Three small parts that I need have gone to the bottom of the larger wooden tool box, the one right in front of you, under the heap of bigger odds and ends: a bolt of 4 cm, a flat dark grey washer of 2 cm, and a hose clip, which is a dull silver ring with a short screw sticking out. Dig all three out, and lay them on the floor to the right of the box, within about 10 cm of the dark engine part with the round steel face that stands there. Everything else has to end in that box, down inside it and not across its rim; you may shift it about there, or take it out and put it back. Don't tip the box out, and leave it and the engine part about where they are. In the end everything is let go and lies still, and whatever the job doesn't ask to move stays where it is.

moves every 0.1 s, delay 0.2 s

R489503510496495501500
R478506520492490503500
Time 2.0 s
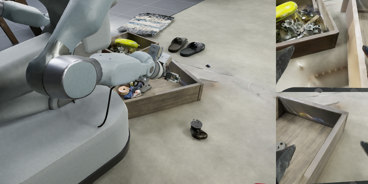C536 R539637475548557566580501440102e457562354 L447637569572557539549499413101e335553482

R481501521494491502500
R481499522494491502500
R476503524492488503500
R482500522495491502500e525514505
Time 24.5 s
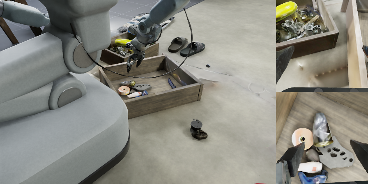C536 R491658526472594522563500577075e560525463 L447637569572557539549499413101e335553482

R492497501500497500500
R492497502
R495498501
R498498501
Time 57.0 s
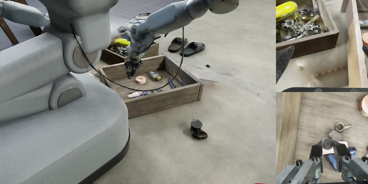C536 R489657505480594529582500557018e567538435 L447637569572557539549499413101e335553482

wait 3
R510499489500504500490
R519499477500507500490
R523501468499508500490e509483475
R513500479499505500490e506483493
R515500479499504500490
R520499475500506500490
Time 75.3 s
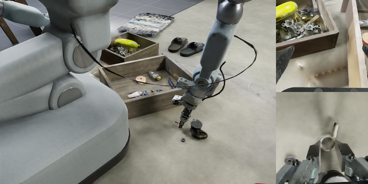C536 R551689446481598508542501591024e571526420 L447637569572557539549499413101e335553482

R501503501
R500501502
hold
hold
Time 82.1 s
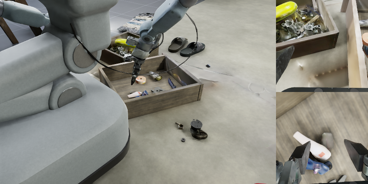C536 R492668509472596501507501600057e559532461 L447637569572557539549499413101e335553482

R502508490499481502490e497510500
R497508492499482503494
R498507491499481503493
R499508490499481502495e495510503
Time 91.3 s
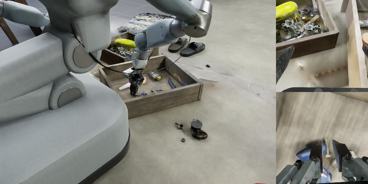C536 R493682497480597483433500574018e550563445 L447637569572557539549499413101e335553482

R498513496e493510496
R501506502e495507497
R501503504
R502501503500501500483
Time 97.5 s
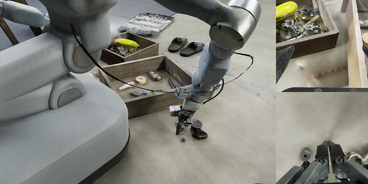C536 R545691434474596497488500599005e558545385 L447637569572557539549499413101e335553482

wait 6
R500500500500500500516
R500500500500500500516
R500500500500500500512
hold
hold
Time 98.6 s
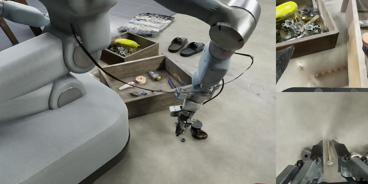C536 R545691434474596496488501599018e558544384 L447637569572557539549499413101e335553482

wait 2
R499481501
R500463501
R502453503501500500511
R500452506501500500511
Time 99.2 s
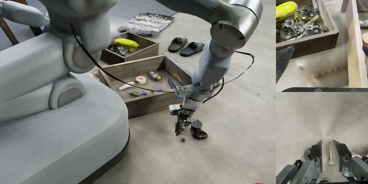C536 R545684433474596496488501599019e558540381 L447637569572557539549499413101e335553482

R499452505501500500533
R500453505502500500528
R501453504501500500540
R500453504501500499530
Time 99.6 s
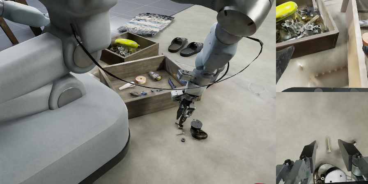C536 R545666433473596496489501599051e557530373 L447637569572557539549499413101e335553482

R500471505501499499519
R500490503501500500506
R500498501
R501499500
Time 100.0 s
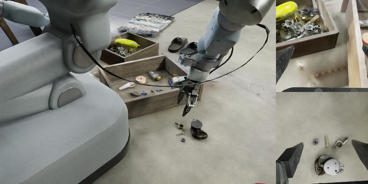C536 R545654434474596496488500599080e555523368 L447637569572557539549499413101e335553482

hold
hold
hold
hold
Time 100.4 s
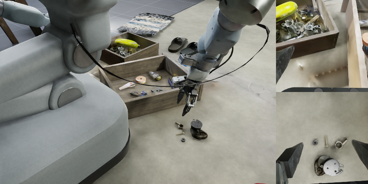C536 R545654434473596497489500599080e555523368 L447637569572557539549499413101e335553482

hold
hold
hold
hold
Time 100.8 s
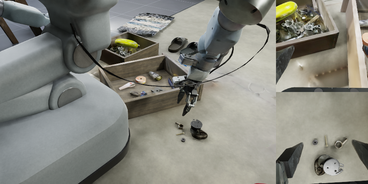C536 R545654434474596497489500599080e555523368 L447637569572557539549499413101e335553482

hold
hold
hold
hold
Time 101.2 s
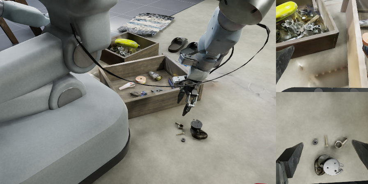C536 R545654434474596497489500599080e555523368 L447637569572557539549499413101e335553482

done
